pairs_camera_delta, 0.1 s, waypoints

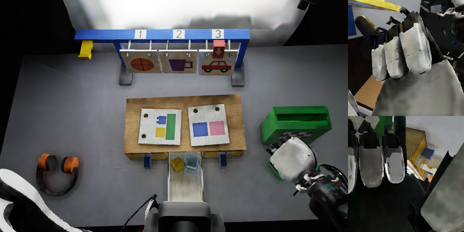R 331 139 775, -1 39 92, 49 80 -34, 82, tips 35 129 70, 40 21 79, 26 76 4, 40 74 -8, 53 73 -26. L 36 272 778, 27 17 95, 96 -13 -25, 26, tips 37 -99 70, 36 -47 72, 20 -73 12, 33 -72 -2, 47 -71 -16. Camera 862, -7 -35 -93

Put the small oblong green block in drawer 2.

R: position x=+0 y=+1 z=+0 rotation rx=+0.0 ry=+0.1 rz=+0.1 grip=+4 thumb thumb_x=+0 thumb_y=-1 thumb_z=+0 index index_x=+0 index_y=+1 index_z=+0 | L: position x=+1 y=+0 z=+0 rotation rx=+0.0 ry=+0.4 rz=+0.6 grip=+14 thumb thumb_x=+0 thumb_y=-3 thumb_z=+1 index index_x=+0 index_y=+3 index_z=+1
